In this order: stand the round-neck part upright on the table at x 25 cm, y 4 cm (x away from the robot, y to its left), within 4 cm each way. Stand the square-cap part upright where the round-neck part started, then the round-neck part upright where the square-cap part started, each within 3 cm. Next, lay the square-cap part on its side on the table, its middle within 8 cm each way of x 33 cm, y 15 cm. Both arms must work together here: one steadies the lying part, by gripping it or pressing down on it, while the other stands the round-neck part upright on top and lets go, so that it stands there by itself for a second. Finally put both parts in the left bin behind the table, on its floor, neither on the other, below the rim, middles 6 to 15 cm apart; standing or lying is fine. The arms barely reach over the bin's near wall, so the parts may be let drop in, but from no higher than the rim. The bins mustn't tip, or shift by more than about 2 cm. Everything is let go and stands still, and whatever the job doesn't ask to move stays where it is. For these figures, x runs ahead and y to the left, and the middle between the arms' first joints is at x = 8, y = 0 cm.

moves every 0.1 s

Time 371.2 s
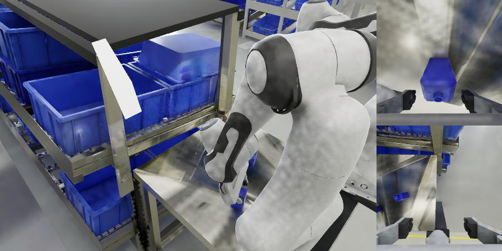C538 R608633501501600500572499569077e687553415 L547693405544587480538502593070e549549356

L489518503501501497500
L491511501501501497500
L492506500501501498500
L493502500
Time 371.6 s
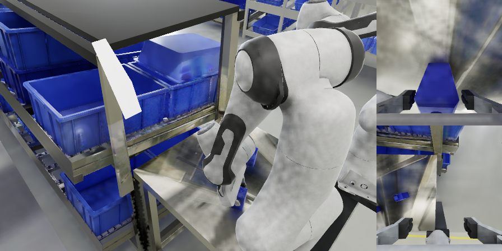C538 R608633501501600500572499569077e687553415 L546697405545587480537502593070e546550362

L494501499
L494500499
L495500499502501498460
L496500499501501499460
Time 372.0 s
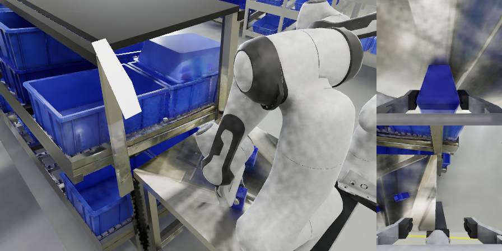C538 R608633501501600500572499569077e687553415 L545697405546587481538501593052e546550362

L498500499501500499460
L500500499500500499460
L501500499500500499460
L501500499500500499460
